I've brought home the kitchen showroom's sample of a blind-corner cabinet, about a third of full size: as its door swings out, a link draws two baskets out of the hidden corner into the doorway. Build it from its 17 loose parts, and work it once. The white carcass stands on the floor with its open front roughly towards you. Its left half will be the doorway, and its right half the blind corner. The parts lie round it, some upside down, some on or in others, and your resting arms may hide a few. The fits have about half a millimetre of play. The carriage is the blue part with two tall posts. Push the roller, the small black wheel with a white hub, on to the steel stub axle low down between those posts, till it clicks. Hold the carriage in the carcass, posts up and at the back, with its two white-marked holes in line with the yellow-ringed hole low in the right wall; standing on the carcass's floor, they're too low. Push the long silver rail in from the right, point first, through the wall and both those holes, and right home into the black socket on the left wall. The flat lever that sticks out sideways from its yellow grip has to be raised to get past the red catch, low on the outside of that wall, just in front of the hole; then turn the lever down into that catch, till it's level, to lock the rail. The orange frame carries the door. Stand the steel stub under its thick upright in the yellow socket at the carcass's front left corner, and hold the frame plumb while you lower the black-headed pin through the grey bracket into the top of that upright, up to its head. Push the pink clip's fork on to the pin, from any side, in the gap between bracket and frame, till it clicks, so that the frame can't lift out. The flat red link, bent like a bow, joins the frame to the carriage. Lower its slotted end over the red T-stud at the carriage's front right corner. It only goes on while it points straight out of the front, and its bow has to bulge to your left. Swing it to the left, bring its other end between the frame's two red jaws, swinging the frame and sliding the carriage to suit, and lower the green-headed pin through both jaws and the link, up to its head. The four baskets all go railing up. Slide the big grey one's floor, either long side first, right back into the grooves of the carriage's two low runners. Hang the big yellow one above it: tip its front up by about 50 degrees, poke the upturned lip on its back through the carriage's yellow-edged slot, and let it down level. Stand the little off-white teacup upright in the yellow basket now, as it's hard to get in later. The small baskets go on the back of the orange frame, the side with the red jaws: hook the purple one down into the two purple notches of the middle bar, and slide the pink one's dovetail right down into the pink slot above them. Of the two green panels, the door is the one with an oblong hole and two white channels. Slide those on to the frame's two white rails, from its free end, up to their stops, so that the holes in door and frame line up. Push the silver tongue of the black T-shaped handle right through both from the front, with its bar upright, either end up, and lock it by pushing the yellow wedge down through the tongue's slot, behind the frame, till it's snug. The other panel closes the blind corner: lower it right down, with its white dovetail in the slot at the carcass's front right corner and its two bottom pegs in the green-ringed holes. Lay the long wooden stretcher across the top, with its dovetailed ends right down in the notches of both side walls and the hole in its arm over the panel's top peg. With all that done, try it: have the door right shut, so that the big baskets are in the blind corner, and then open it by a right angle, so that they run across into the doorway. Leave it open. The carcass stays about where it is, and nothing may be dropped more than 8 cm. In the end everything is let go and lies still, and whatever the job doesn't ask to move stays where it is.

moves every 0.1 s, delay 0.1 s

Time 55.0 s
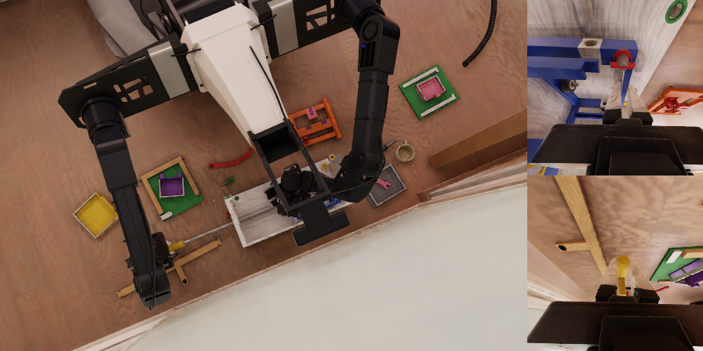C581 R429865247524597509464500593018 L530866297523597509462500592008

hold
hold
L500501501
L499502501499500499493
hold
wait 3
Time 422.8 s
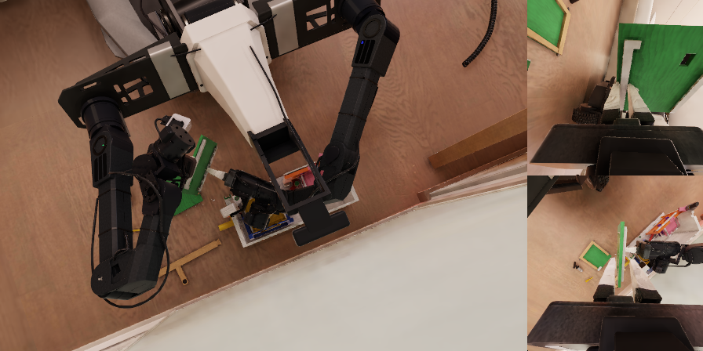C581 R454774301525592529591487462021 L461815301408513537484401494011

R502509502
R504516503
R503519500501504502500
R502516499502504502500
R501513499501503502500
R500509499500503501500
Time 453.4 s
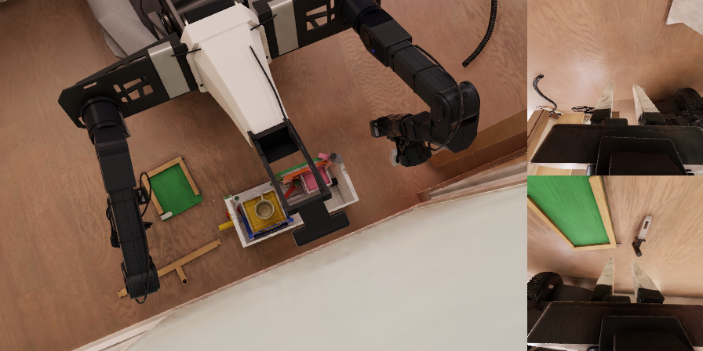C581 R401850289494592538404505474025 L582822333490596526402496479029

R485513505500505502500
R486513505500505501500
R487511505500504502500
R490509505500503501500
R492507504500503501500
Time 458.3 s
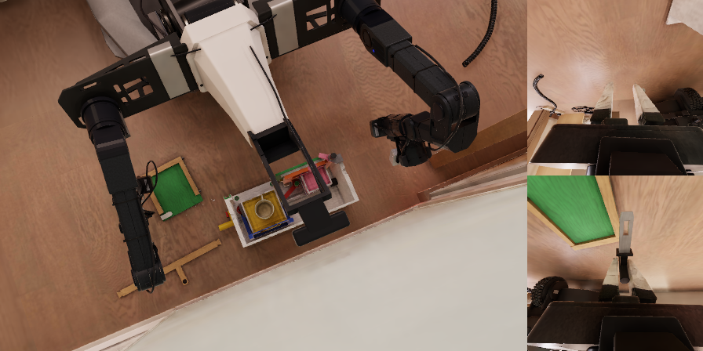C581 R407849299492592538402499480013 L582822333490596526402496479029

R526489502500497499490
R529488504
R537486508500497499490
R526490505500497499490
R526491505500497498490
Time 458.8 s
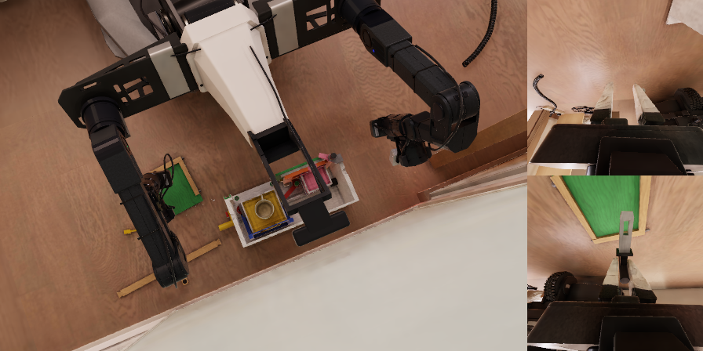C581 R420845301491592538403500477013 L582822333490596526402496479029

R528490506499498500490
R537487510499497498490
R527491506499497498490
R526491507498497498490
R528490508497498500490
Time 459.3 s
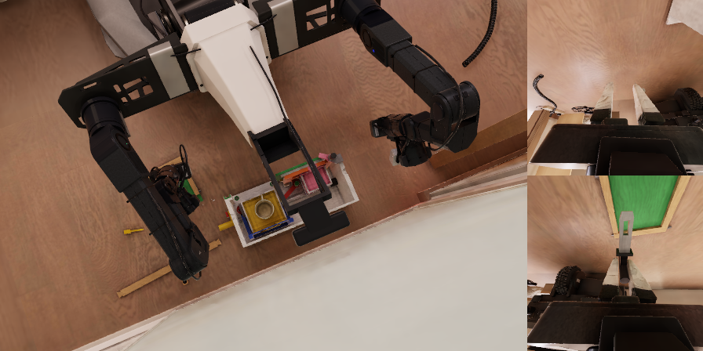C581 R432840305489592537404500473013 L582822333490596526402496479029

R537487513498497498490
R527491507499498498490
R527492507498498497490
R530492507496498498490
R538489513497497497490
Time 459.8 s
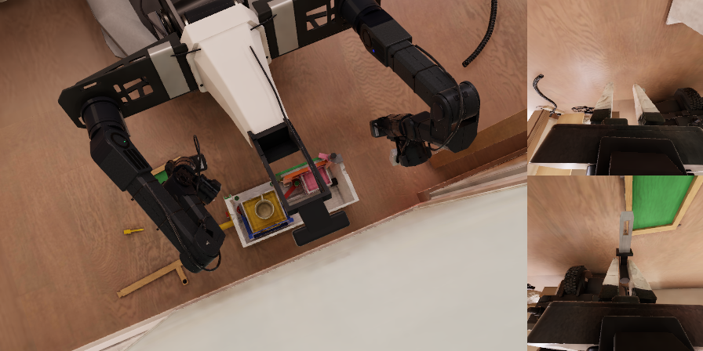C581 R445836310488594533405498470013 L582822333490596526402496479029

R528493508498498498490
R529496505499498497490
R532498504497499499490
R540497506497499498490
R530498504498499498490
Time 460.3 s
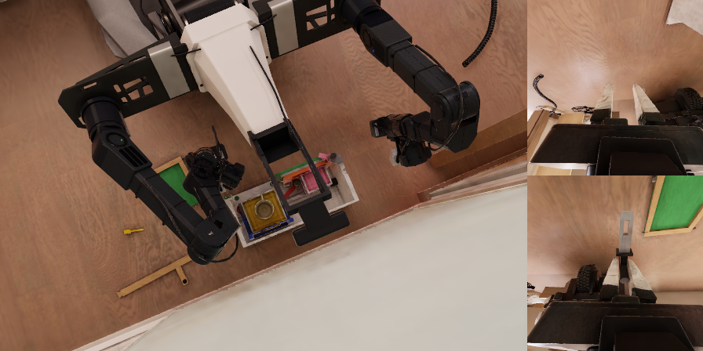C581 R460833315489595529406499466013 L582822333490596526402496479029

R529502501498499498490
R532505501
R540507501498499499490
R528505502
R527505504498499499490
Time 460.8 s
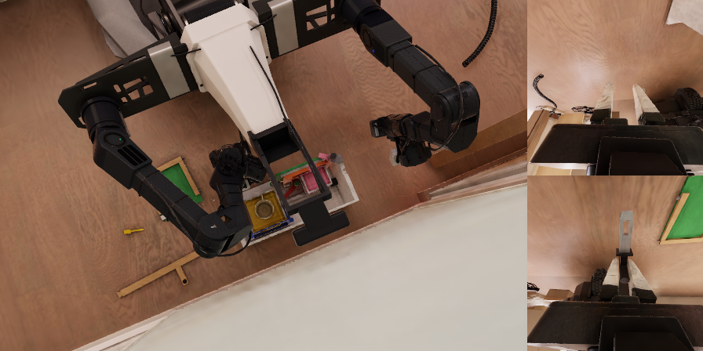C581 R476834316491596526407501464013 L582822333490596526402496479029

R529506505497499499490
R538506508496499498490
R527505506
R525509509496499499490
R526514511493499498490
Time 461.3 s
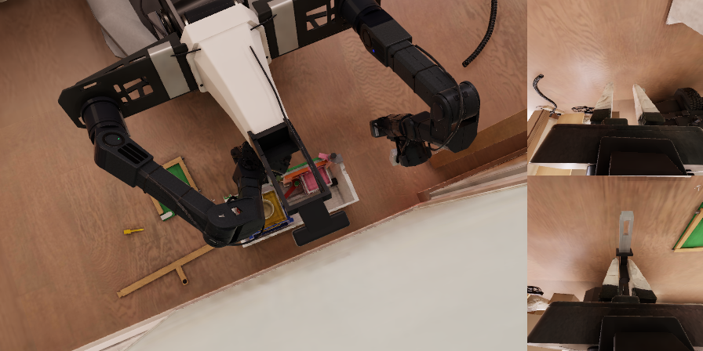C581 R490836318493598521407501463013 L582822333490596526402496479029

R529516515493499497490
R521513513495499498490
R516513508495499498490
R514512503494499498490
R512512502495500498490
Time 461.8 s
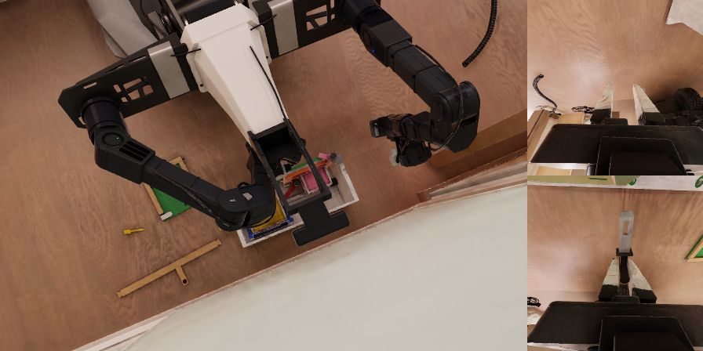C581 R501841321497599510407501462013 L582822333490596526402496479029

R510510503496500498490
R507509502496500499490
R506507502497500499490
R506506501497500499490
R505506501497500499490
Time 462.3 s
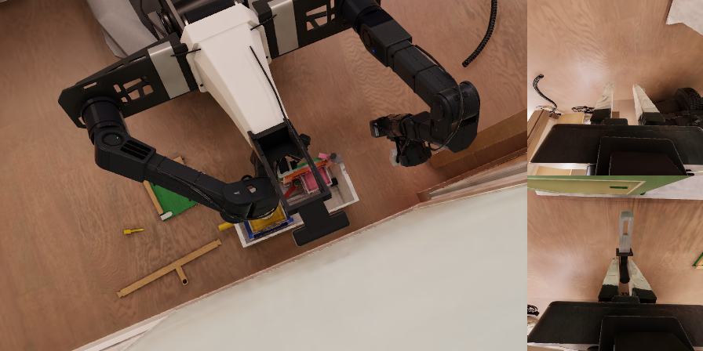C581 R506845322501600503407502463013 L582822333490596526402496479029

R505506501497499499490
R504506501
R502504501
R500503500
R499502499
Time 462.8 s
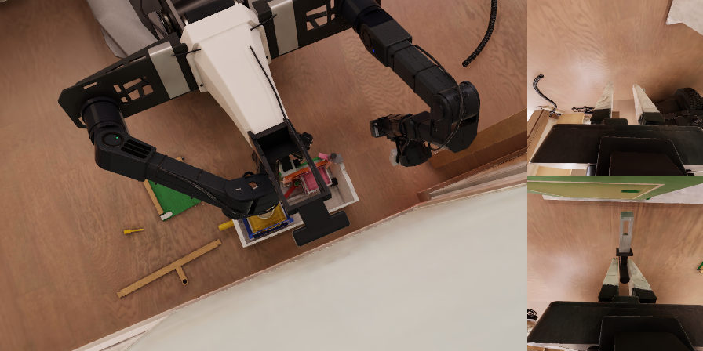C581 R508846323502600501407502463013 L582822333490596526402496479029

R499502499
R499502499
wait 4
R500500497499501500490
R501500495500502500490
R502500495500503500490
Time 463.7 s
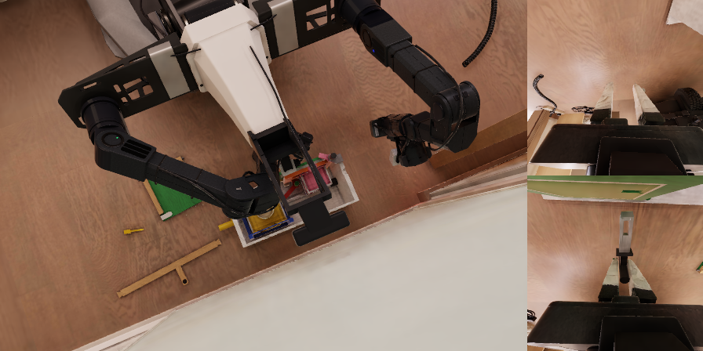C581 R508846323502600500407502462013 L582822333490596526402496479029

R502500494500503500490
R503500493501503500490
R503500492501503500490
R503499493
R502499496
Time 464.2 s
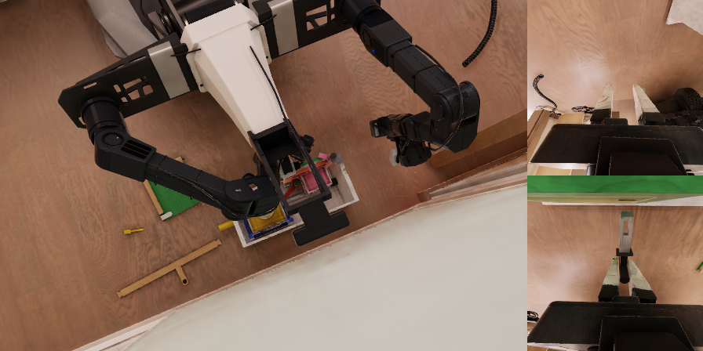C581 R509846321501600501406501465013 L582822333490596526402496479029

R501499498
R501499498
R501499498
R501499498
hold
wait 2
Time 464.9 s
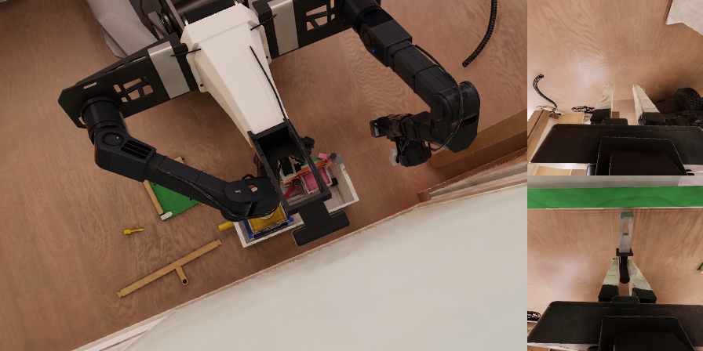C581 R509846320502600501406502466013 L582822333490596526402496479029

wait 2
R501500501
R502501501499500501490
R502501500
R502501498
R500501499
R501500498
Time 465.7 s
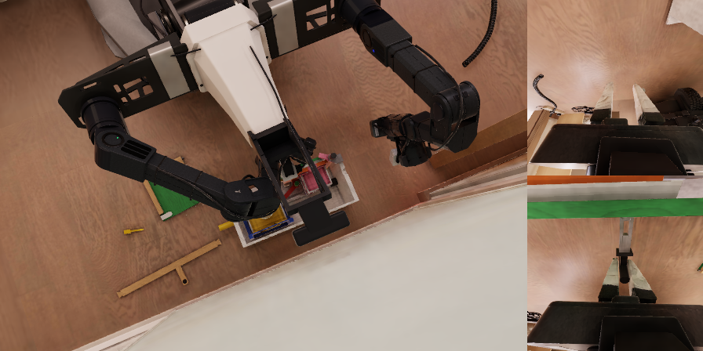C581 R510846319501600501406501466013 L582822333490596526402496479029

R502500496
R502501494
R502500495
R503500494
R503500493
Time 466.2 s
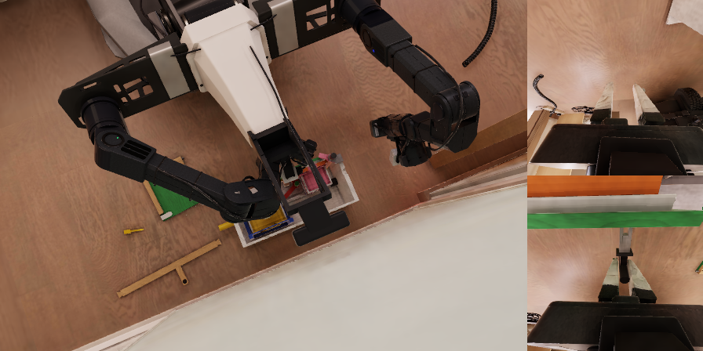C581 R510846318501600500406501466013 L582822333490596526402496479029

R503500494
R502500496
hold
hold
hold
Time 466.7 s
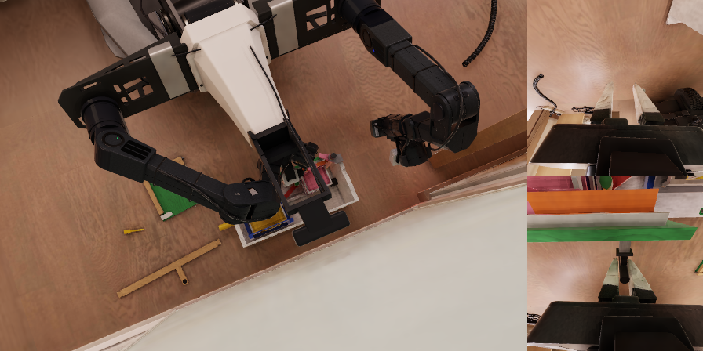C581 R511846316501600500406501466013 L582822333490596526402496479029

R501500497
R502500495
R503500494
R503500493
R503500493
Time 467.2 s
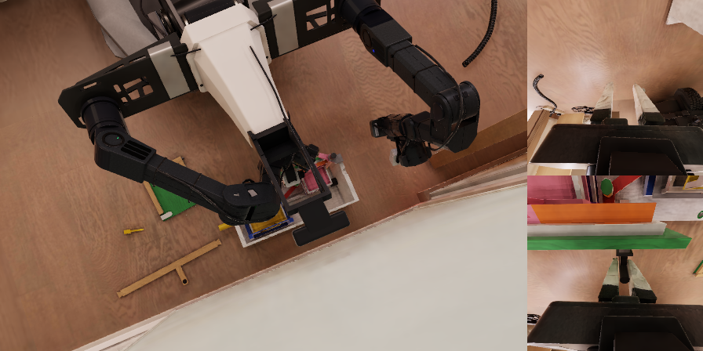C581 R512846315501600500406501466013 L582822333490596526402496479029

R503500493
R504500491
R505501489
R506501488
R507501486499503498490
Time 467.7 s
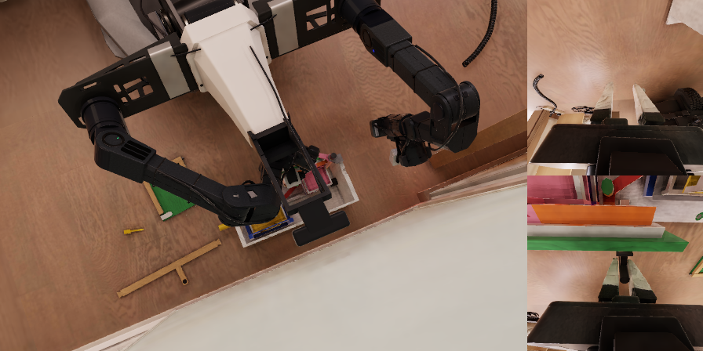C581 R511846315499600502407500463013 L582822333490596526402496479029

R508501483498503498490
R508501482498504498490
R505500489498503499490
R501500497
hold
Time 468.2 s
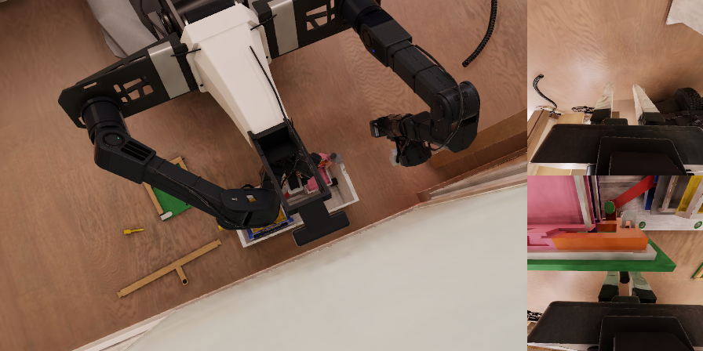C581 R514846310502600502406502466013 L582822333490596526402496479029

hold
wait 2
R501500496
R502500493
R502500493
R502500495
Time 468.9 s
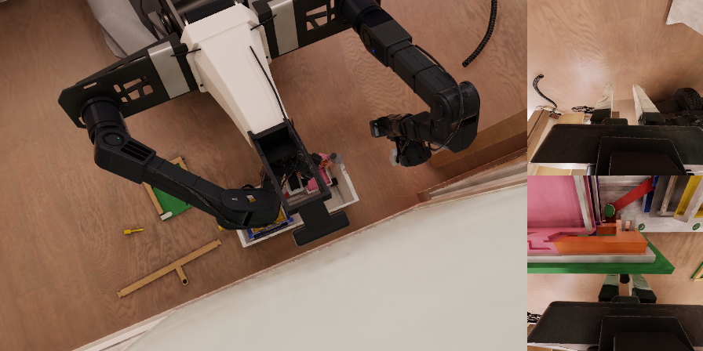C581 R514846309502600500406502466013 L582822333490596526402496479029

R501500498
R501500498
R501500498
R500500498
R501500498
R501500498
R500500498
R500500498
R501500498
hold
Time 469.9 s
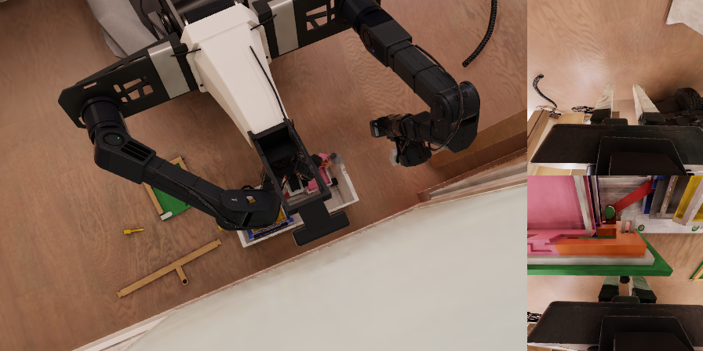C581 R514846309502600501406502465013 L582822333490596526402496479029

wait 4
R500500500
hold
hold
hold
R500500501
R499500502
R499500501500500500514
R499500501500499500510
R500500502501499500508
R498500509503497501500
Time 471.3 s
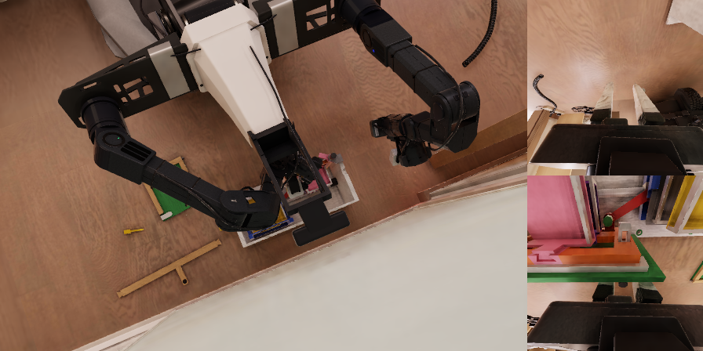C581 R515846307502600498405501468023 L582822333490596526402496479029

R497500510502497501500
R498500507
R498501506
R499501504
R499494502
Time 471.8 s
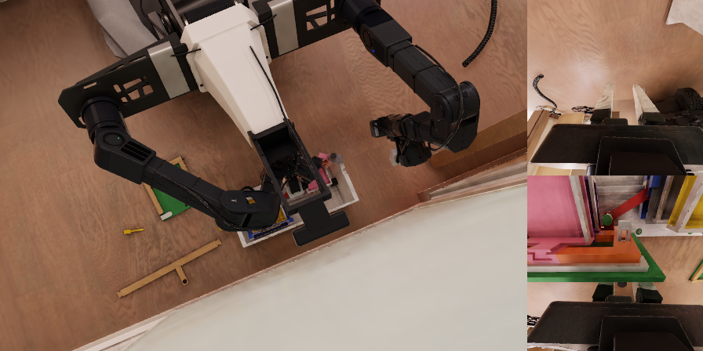C581 R514847307501600499406501467023 L582822333490596526402496479029

R499488501
R500477500
R502470497
R503478496
R503489496
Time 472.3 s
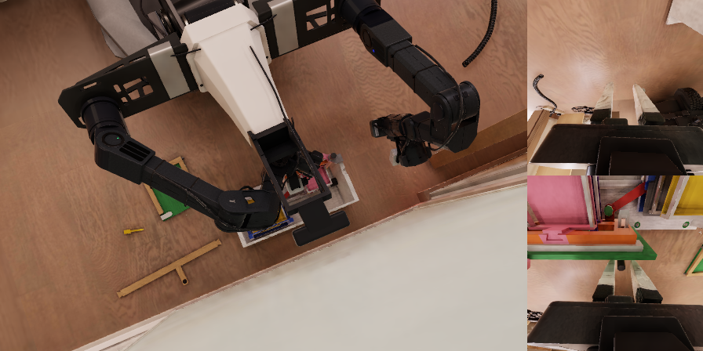C581 R514840309501600501406501465023 L582822333490596526402496479029

R501497497
R499499497
R500499497
R500500497
R500500498
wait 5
R486495497501505502500
R472490494502510504500
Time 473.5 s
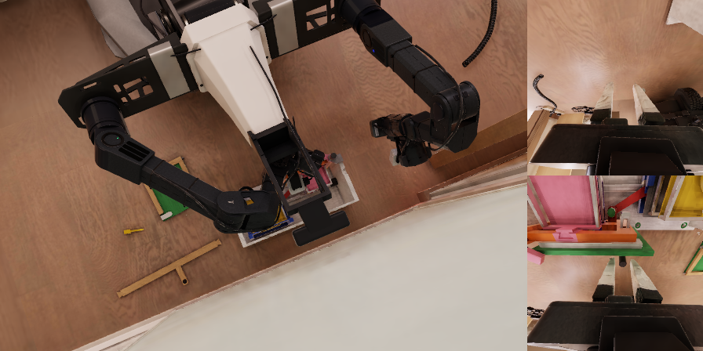C581 R513837309501600501406501467023 L582822333490596526402496479029

R464486491503511505500
R478490493502506503500
R478493492502507503500
R472495492502512504500
R468495490502511505500
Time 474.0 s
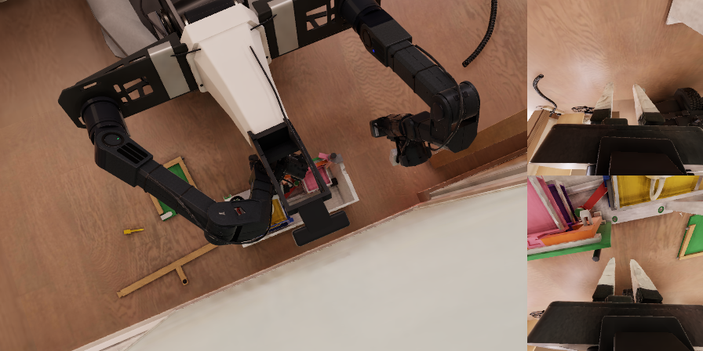C581 R500833306495600504401495484023 L582822333490596526402496479029

R468496490502511504500
R466497489502513504500
R467498490502512504500
R467497490501512504500
R466497490501513504500
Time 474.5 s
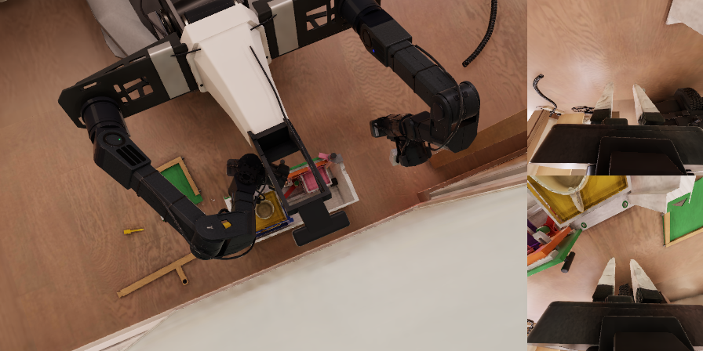C581 R483832301488599509401487507023 L582822333490596526402496479029

R467498490502512504500
R467499489502512503500
R465499489501513503500
R465499489500512504500
R466502487500513503500
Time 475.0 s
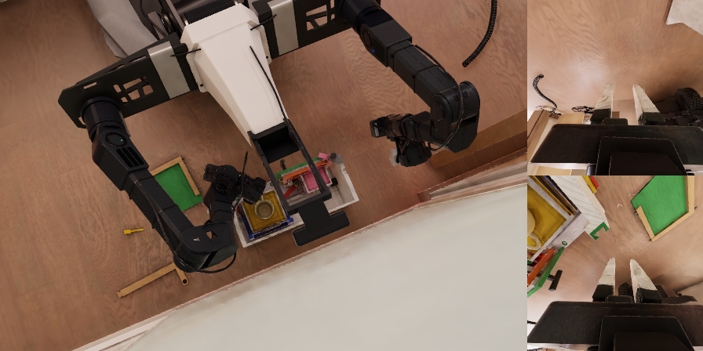C581 R468832297484598514405481525023 L582822333490596526402496479029

R467504485500514502500
R468505484500513503500
R470507482500513502500
R470509480499514502500
R471509480498513502500
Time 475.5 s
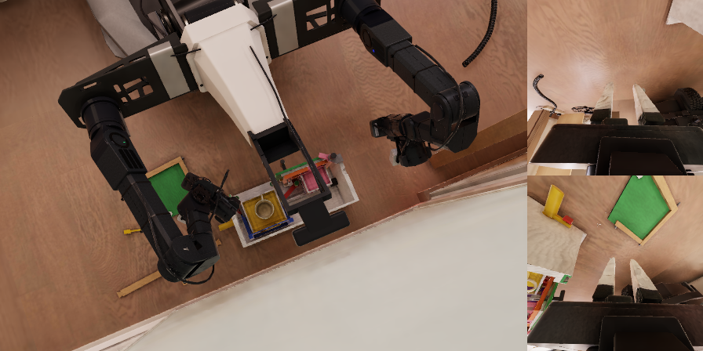C581 R453835290485597519414477546023 L582822333490596526402496479029

R471510481498513501500
R470512480498513501500
R470512481498512502500
R470512483498512501500
R468512484497513501500
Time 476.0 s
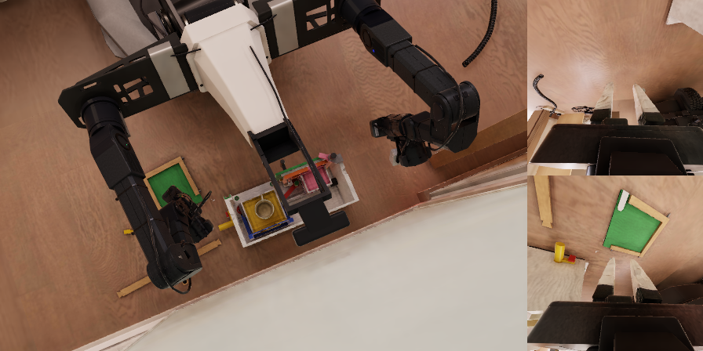C581 R440840281488598519428479566023 L582822333490596526402496479029

R468512486497512502500
R468512487497512501500
R467513487497514500500
R467512488497513501500
R467512489496512501500
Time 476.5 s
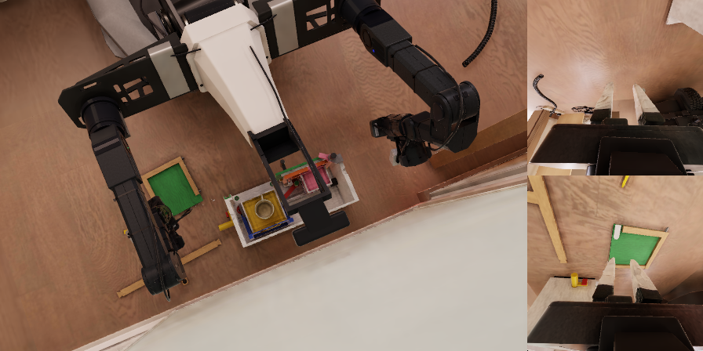C581 R426845272493599514444484581023 L582822333490596526402496479029

R467514488496513500500
R468513491496512500500
R468515491496512501500
R468517490496513500500
R469517490496512500500
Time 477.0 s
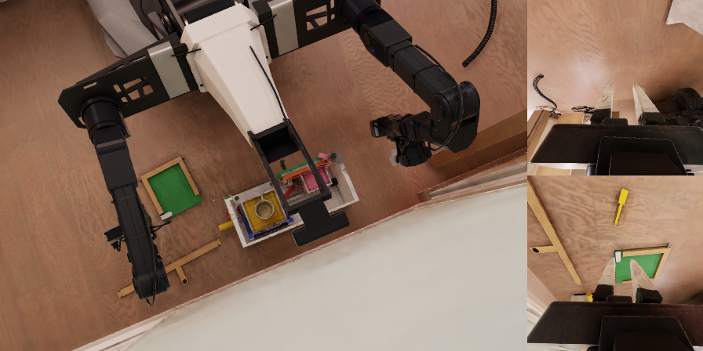C581 R412851266496600508463492592023 L582822333490596526402496479029

R474517493496509500500
R481517497497506500500
R485516499498505500500
R488513500499504499500
R491511499499503499500
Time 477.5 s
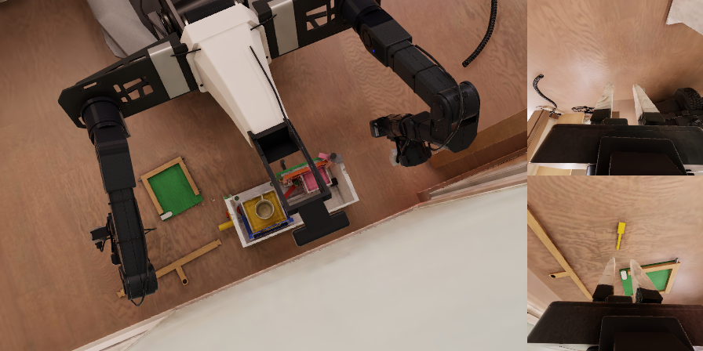C581 R402857262497600502475498597023 L582822333490596526402496479029

R492509499499503500500
R494508499
R495507500500502499500
R495507500500503499500
R494507500
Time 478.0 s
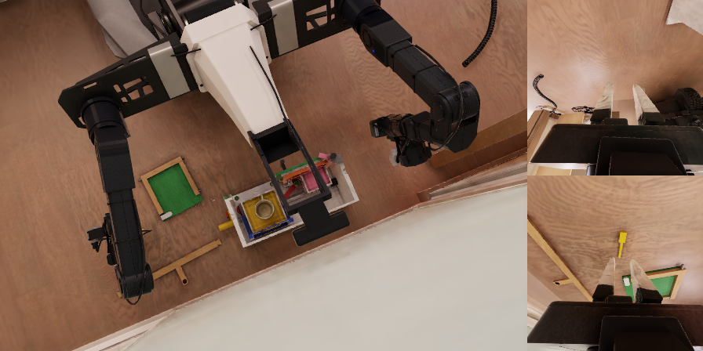C581 R399861261498600500480500598023 L582822333490596526402496479029

R495505500500501500500
R498503501
R499502502
R500502502
R500502502
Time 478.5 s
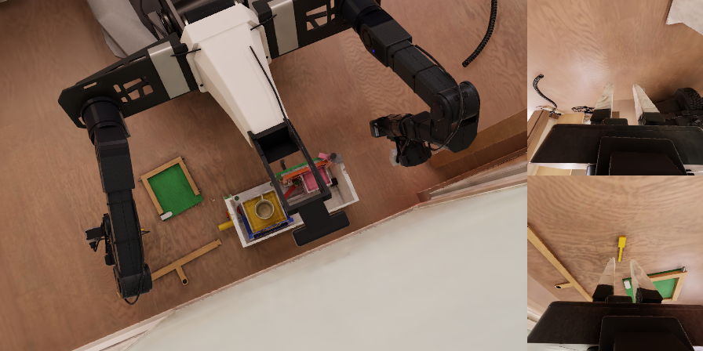C581 R397862261497600500481500598023 L582822333490596526402496479029

R500502502
hold
hold
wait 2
R502509500499501499500
R502517500499502498500
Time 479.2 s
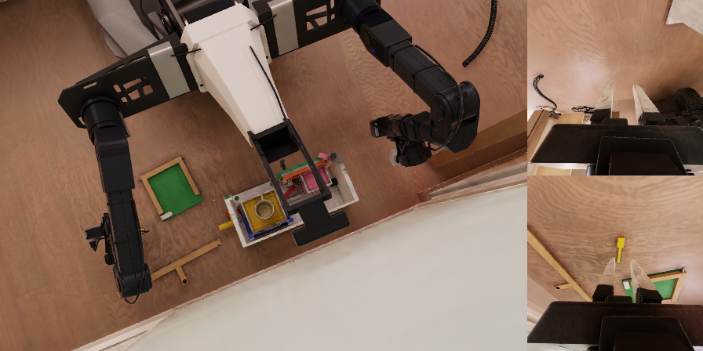C581 R397862261498600500482500598023 L582822333490596526402496479029

R501519501500502498500
R501516502
R502513502501502499500
R502509502
R501508502
